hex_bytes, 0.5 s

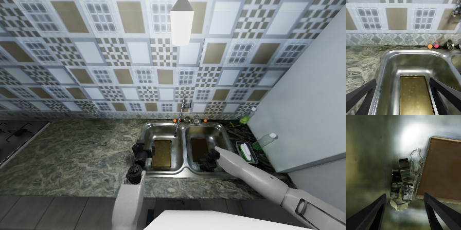R 293 873 244, -3 100 -5, -9 4 99, 63. L -174 612 300, 2 35 94, 100 0 -2, 89. Base. Camera 805, 0 74 67, 100 0 0

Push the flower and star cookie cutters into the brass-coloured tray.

8067EA8B484C7C078C48980080080080080080001F800800800
